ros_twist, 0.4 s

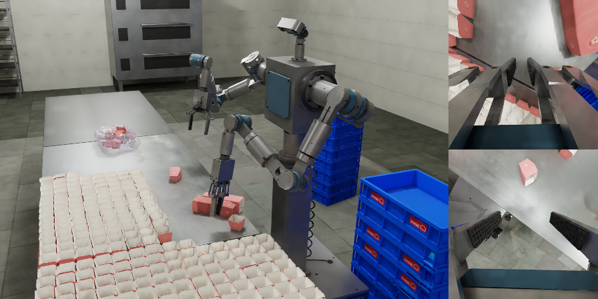R 328 -406 204, 19 5 -98, 60 -80 7, 92. L 442 200 79, 20 9 -98, -88 -42 -22, 23. Camera 947 1675 906, -32 -88 -34, -94 34 0

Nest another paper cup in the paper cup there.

right_twist: {linear: {x: 0.000, y: 0.000, z: 0.000}, angular: {x: 0.00, y: 0.00, z: 0.00}}
right_gripper: {position: 0.092}
left_twist: {linear: {x: 0.255, y: 0.006, z: 0.002}, angular: {x: 0.09, y: -0.20, z: -0.76}}
left_gripper: {position: 0.024}
